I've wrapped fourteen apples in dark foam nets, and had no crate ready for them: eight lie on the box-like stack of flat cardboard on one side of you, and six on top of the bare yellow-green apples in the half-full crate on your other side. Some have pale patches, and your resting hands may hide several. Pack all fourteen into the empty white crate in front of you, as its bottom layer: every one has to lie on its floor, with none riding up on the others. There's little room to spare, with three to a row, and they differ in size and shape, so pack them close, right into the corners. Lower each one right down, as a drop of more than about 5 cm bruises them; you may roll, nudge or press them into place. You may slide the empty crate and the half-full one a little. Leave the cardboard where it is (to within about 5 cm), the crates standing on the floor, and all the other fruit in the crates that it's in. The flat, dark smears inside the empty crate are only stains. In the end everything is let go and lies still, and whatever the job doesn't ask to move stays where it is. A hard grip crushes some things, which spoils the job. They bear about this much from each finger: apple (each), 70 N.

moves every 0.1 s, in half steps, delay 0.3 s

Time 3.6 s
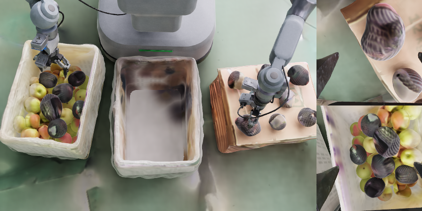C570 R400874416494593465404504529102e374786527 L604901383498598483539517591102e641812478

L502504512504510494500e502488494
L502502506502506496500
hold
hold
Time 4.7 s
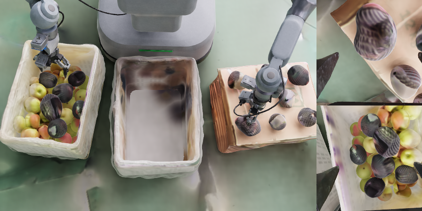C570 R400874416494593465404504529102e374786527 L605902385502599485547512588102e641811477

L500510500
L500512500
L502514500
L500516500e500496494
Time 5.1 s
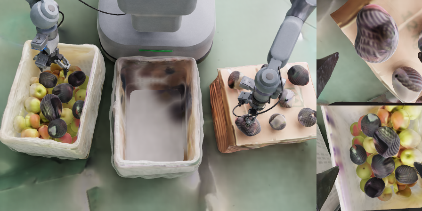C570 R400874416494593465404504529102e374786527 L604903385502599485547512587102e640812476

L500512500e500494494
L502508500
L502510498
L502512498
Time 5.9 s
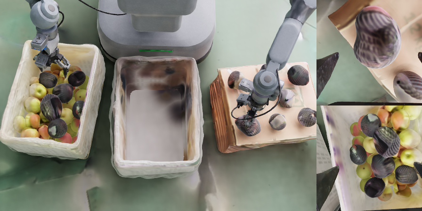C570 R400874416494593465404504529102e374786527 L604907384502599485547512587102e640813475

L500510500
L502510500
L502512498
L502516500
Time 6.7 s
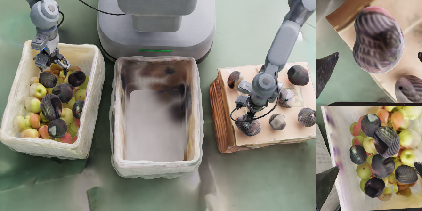C570 R400874416494593465404504529102e374786527 L604911384502599485547512587102e640815474

L504510500
L502508498
L502510498
L502514498
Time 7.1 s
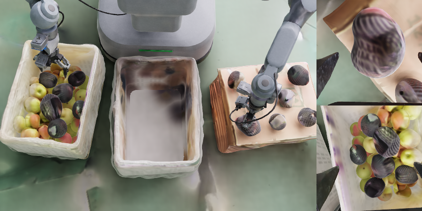C570 R400874416494593465404504529102e374786527 L604914384502599485547512587102e640815474

L502512498
L500512500
L502512500
L502514500
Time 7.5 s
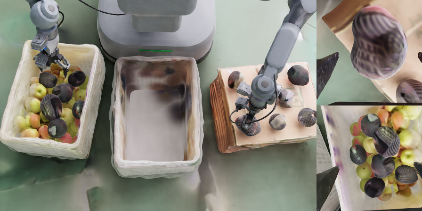C570 R400874416494593465404504529102e374786527 L604915383502599485547512587102e639816473

L502512500
L502512500
L502512500
L500514500
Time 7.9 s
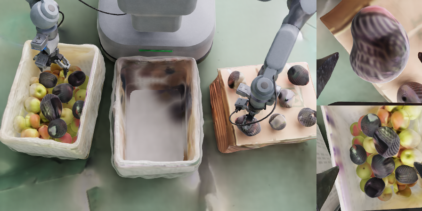C570 R400874416494593465404504529102e374786527 L604917383502599485547512587102e639817473

L500516500
L502516500
L502514500
L502514500
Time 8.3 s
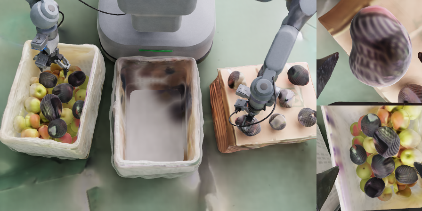C570 R400874416494593465404504529102e374786527 L604919382502599485547513587102e639818472

L502516500
L502516500
L502514500
L502514500
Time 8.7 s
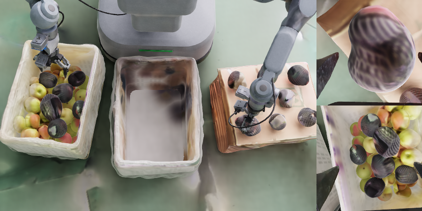C570 R400874416494593465404504529102e374786527 L604921382502599485547513587102e638819472

L502514500
L502514500
L502512500
L502510502
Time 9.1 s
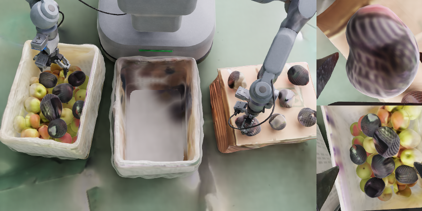C570 R400874416494593465404504529102e374786527 L604923382502599485547513587102e638821472

L500506502
L500504502
hold
hold
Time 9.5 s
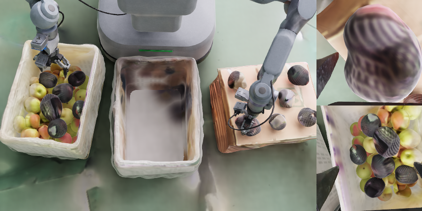C570 R400874416494593465404504529102e374786527 L604925382502599485547512587102e637822471

hold
L502502502502500500460
L502502500500500500460
L500500500500500500460
L500500498500500500460
L500500498500500500460
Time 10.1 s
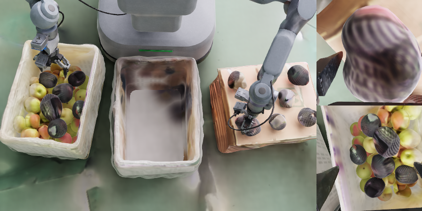C570 R400874416494593465404504529102e374786527 L604925382502599486547512587084e637822471

L500500498500500500460
R492502502 L500482500
R484504502 L500464502
R470506505 L500438500
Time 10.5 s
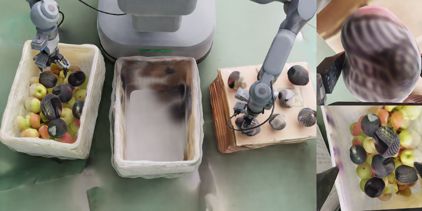C570 R400874416494593465404504529102e374786527 L604925382502599486547512587083e637821471

R464506505 L498424498498502502490
R464506507 L498430496
R460508507 L502430500498510502490
R452510507 L500424504500516504490
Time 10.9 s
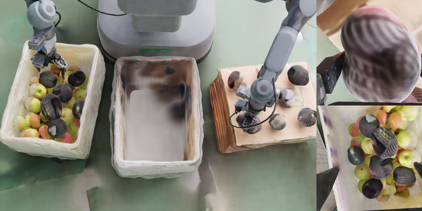C570 R396874416494593464404505528102e376782528 L604918383501599487547511588083e639818472

R450508507 L506426500500516502490
R462510507498504502500 L504434498498516502490
R482506506 L502462500498510502490
R496504502 L502482498
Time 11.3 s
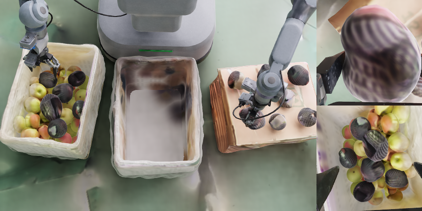C570 R387876417493593463404504529102e378778530 L605903384498599487554512583083e641810475

L498496498
L498496498
L498496498
L498496498
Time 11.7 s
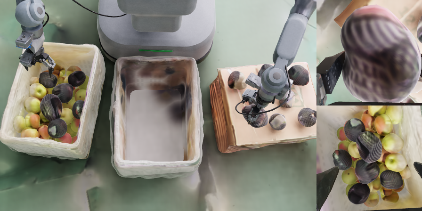C570 R384877418492592463405503530102e379777531 L605899384497599486557513581083e641807477

L498496498
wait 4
R496512498500498496500 L486498498498504500490
R490524494498496492500 L474494495496508502490
R476544491496494486500 L450488489494516502490
R470558487494494482500 L436484484492520502490
R470550493496498486500e492544502 L444486486492516502490
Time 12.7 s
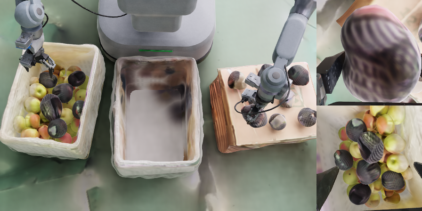C570 R384878417494592462404506529102e378778531 L603898384496599486559514580083e641807476

R474546495496496488500e492548502 L448486489492518500490
R482548488494490488500 L440484484490520500490
R476556487496490488500 L424482484490524502490
R480540493498494492500 L450488491492516502490
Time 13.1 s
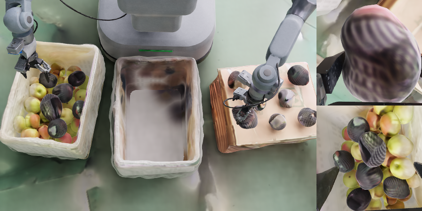C570 R380888415506591459404517523102e376782529 L593895381493598482567518572083e641810474

R484534498500492498500e490522486 L450488489492516500490
R494536496500486500500e488524484 L442486486490520498490
R498540492498484498500 L422484486490524502490
R496526494498490498500 L450490493494516500490
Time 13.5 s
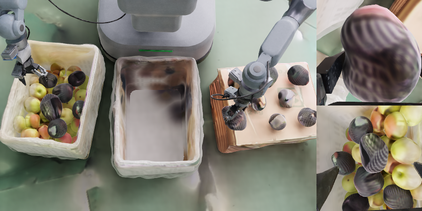C570 R377896412515589457404523516102e373786525 L582892379490597477576523561083e639815471

R498524500502488502500 L452490491492514500490
R504526498502480508500 L440488486490518498490e489514472
R508530496502478508500e489516476 L422486486488522500490e485520464
R506520500502486504500e494518488 L448490489492516500490
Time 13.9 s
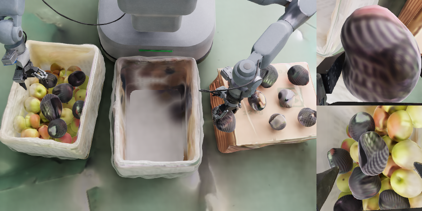C570 R377902411519588457403524506102e371789521 L570890376487595472583526549083e637820467

R506518496502486504500 L448494491492516500490
R508524496502480506500 L440494486488518498490
R510528496502478506500 L422494488488522500490
R504522500502486504500 L448496493492516500490
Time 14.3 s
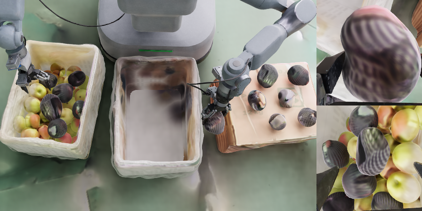C570 R378907410521590461402519493102e369791516 L559887373484593468589528536083e635823461

R504518500502488504500e496514490 L448498493492514498490e487506470
R504518500502486504500e496514488 L438500486488518496490e481510461
R506518496500486504500 L418498488486522498490
R504512496500490502500 L448500493492514498490
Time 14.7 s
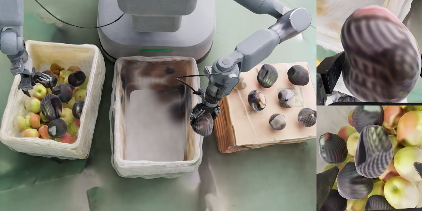C570 R380911409522591464403516480102e367791511 L547886371481591463593529523083e631829455

R502510502502494502500 L446500493492514498490
R500510500502494502500 L438498486488518496490
R502510500500494502500 L424500488486522498490
R502508502 L450500491490514498490e481504471
